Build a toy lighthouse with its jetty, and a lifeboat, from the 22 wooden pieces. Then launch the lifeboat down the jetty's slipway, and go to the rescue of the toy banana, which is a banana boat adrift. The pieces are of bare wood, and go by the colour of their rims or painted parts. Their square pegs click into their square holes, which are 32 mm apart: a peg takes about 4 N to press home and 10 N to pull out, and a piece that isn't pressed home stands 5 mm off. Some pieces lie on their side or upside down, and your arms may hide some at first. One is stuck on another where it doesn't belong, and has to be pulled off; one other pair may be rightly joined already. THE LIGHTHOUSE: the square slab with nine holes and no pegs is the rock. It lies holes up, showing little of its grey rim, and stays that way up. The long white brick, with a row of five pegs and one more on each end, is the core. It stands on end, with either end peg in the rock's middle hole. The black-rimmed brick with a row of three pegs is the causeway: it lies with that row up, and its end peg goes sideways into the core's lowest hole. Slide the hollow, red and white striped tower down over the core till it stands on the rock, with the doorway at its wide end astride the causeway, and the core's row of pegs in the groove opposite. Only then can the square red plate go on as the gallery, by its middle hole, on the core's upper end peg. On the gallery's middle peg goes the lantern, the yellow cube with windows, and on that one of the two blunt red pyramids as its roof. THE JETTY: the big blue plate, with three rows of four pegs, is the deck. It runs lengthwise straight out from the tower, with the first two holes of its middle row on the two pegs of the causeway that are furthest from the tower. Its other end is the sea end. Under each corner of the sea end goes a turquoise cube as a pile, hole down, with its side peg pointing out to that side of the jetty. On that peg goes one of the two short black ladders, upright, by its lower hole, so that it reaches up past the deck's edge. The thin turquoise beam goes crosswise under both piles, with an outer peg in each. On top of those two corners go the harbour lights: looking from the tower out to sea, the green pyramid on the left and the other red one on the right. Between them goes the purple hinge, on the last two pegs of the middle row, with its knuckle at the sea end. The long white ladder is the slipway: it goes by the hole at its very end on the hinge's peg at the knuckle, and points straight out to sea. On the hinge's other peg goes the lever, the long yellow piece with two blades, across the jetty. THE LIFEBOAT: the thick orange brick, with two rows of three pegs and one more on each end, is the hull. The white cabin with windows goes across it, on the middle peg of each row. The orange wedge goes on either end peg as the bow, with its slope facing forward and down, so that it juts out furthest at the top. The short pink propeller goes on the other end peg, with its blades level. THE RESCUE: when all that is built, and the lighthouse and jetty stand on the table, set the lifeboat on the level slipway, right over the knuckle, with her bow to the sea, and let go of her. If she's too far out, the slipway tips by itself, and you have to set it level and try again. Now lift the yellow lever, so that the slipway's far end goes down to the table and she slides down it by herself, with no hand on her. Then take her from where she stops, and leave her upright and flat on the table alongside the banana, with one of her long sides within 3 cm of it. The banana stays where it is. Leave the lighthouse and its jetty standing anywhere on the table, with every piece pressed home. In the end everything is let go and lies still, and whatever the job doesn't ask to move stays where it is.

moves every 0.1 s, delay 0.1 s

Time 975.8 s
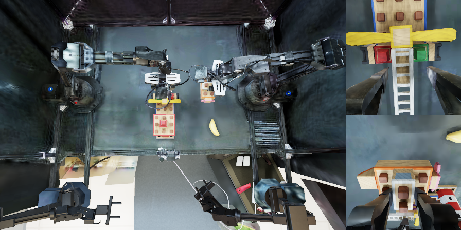C579 R538717333474596499500499400031 L484729332496597478400496500048

R493494499499500503490 L485481486490487491500
R493493499499500503490 L478493479488484491500
R493493499499500504490 L476499478488483492500
R493493500499500504490 L475503480488482493500
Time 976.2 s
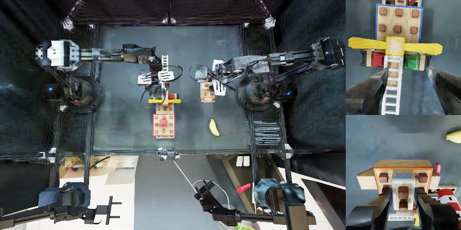C579 R539717333474596499500499400031 L477727325509594467401503483048

R492492499499500504490 L475505482489481493500
R478488499499500503490 L478507486490481494500
R465483499 L482507490492482495500
R462483499 L487505493494486496500
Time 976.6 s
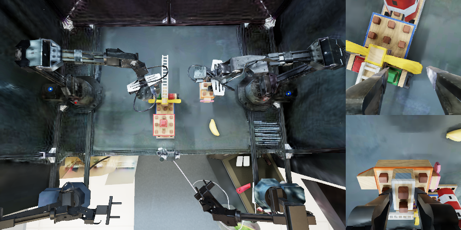C579 R535715333474597499500499400031 L469731318522589461408506462048

R460482498 L495505495496486496500
R457481499 L500505496497485496500
R460481500499499502490 L503505497498486496500
R459482500 L504503498498486495500
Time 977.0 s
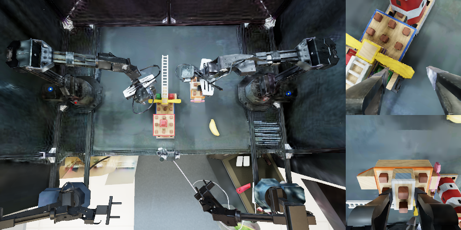C579 R523711332475597499500499400031 L468733316532587462416508447048

R457481500499500503490 L506504498498485495500
R458483500499500504490 L506503499498486495500
R458484500499500505490 L506503499498486495500
R455484500499500505490 L506503501497485495500
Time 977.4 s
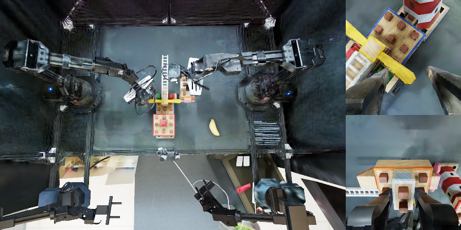C579 R511708331476597499500499400031 L471735314542584467427510433048

R458486501499499504490 L506501502498487495500
R458489501499499504490 L504501501497487495500
R455489501499499505490 L504500502497485494500
R458489501499500505490 L503501502497487495500
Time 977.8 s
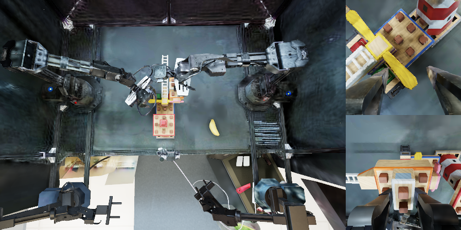C579 R498708330476597499501499400031 L473737313552581472440511421048

R464496502499500505490 L504500503497486493500
R469504502499500504490 L503500505496483492500
R478509502499500505490 L502499507494481491500
R487511504499501504490 L501496506494482490500
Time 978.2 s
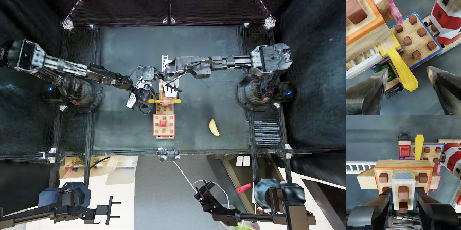C579 R489712329476597499502499400031 L475737313563575479457511410048

R493502503499501505490 L500496508493482490500
R495499503499501503490 L499494509494482489500
R495493503499501504490 L497493510493483488500
R496493503499501503490 L496492511493483488500
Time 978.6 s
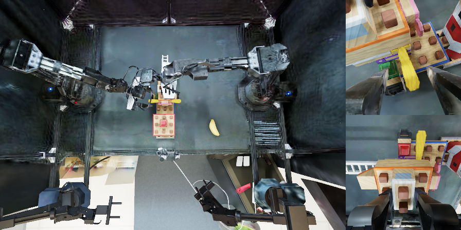C579 R488715329476597499502499400031 L476735315575565488479506402048

R496492503499501504490 L495493512493484488500
R496492502499501504490 L494492511494486489500
R496493502499501503490 L495493509495490491500
R496491503499501504490 L495495507496493493500
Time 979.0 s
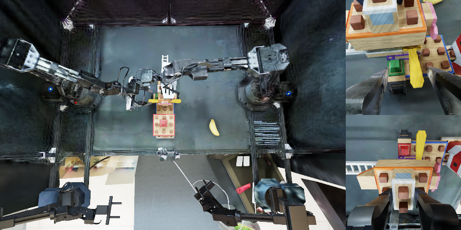C579 R488715329476597499501499400031 L475733317584555496497498400048

R496491502498501504490 L496494507497494493500
R496492503499501504490 L496494507498494493500
R496491503499501504490 L496494506497494493500
R497492503499501503490 L496496505498495494500
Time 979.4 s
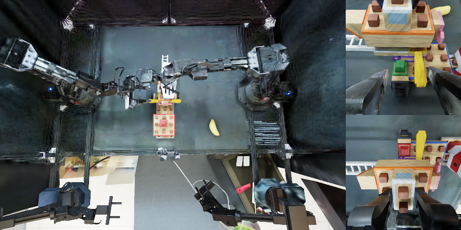C579 R488715329476597498501499400031 L475730319588548500504493400048

R497491503499501503490 L498498504500497496500
R496490502499501504490 L499500502
R496490503499501504490
R495490503499500504490
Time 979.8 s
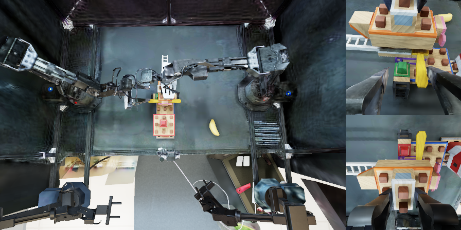C579 R488715329476597498501499400031 L475729319589545502507492401048

R496491501499500504490
R495490503499501504490
R495490503499501504490
R496491503499501504490
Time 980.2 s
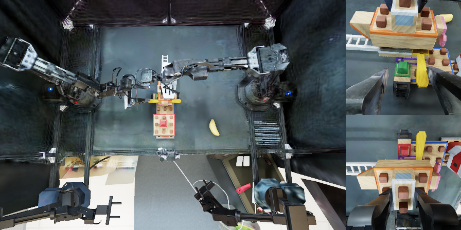C579 R488715329476597498501499400031 L475729320589545503507492401048

R495490502499501504490
R495490503499501504490 L500502500
R495490503499501504490
R496491503499501504490
R495489503499500504490
R495490503499501504490
R496490503499501504490
R496491503499501504490
R495491504499501504490
R496490503499501504490
R495490503499501504490
R496491502499500504490
R496490503499500504490
R495490504499501504490
R495491503499501504490
R495490503499500504490
R496491504499501504490
R495490503499501504490
R495490504499501504490
R496492502499501503490
R495490503499500504490
R495490503499501504490
R495492503499500504490
R495490502499500504490
R495489503499501504490
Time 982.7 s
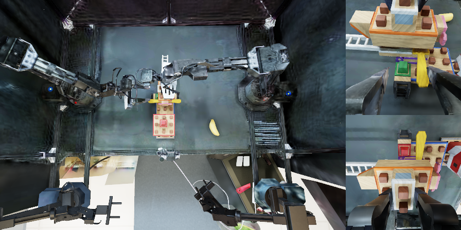C579 R488715329476597498501499400031 L475730320589545503507493400048

R496490503499501504490
R495490503499500504490
R495490503499500504490
R494488500499500506490
R493486497499499507490
R493491498499500506490
R494494498499500505490
R496497498499499504490
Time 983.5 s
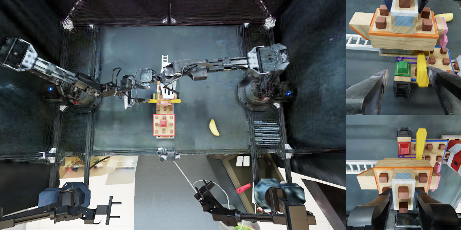C579 R487716329474597498501499400031 L475730320589545503507493400048

R496497498499499504490
R497498498499499503490
R496497498499500504490
R496497498499500504490
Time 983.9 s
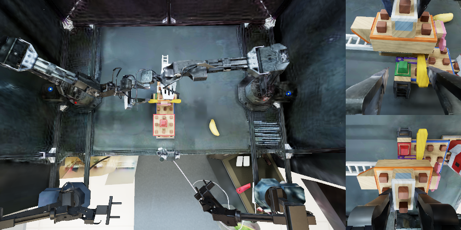C579 R487718329474597498501499400031 L475730320589545503507493400048

R496495499499500504490
R496494498499500504490
R496494498499499503490
R497495498499499503490
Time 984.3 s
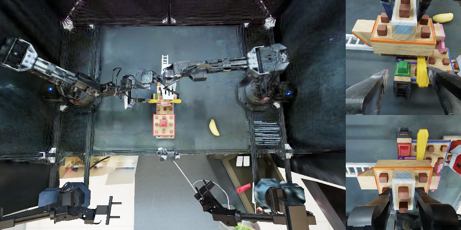C579 R487719329474597498501499400031 L475730320589545503507493400048

R496494498499500503490
R496494498499500504490
R496493498499500504490
R496492499499500504490
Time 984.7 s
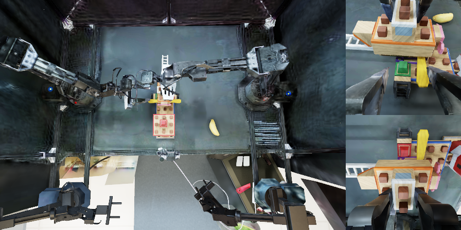C579 R487720329474597498501499400031 L475730320589545503507493400048

R496492499499500503490
R496492499499500503490
R496491499499500504490
R495490498499499504490
R495490498499499504490
R495491499499500504490
R495492498499500504490
R496492498499499504490
R495491499499499504490
R496490498499500504490
R496490498499500504490
R496491499499500504490
R496491499499500504490
R496491498499499504490
R496492498499500503490
R496491499499500503490
R496491498499500504490
R496490498499500504490
R496491498499499504490
R496491498499499504490
R496491498499500504490
R496491499499500504490
R496491498499499504490
R496490499499500504490
R496491498499500504490
R496491499499500504490
R495491498499500504490
R496490498499499504490
R496491498499499504490
R496491499499500504490
R496490498499500504490
R496491499499500504490
R495490499499500504490
R496491499499500504490
R496492499499500503490
R495490498499499504490
R496491498499500504490
R496491497499499504490
R496491499499500504517
R496490499499500504517
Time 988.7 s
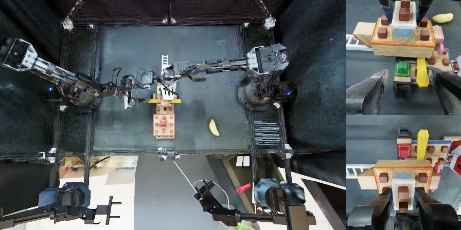C579 R487720329474597498501499400034 L475730320589545503507493400048

R496491497499499504513
R496491499499500504500
R496491498499500504500
R495491499499500504500
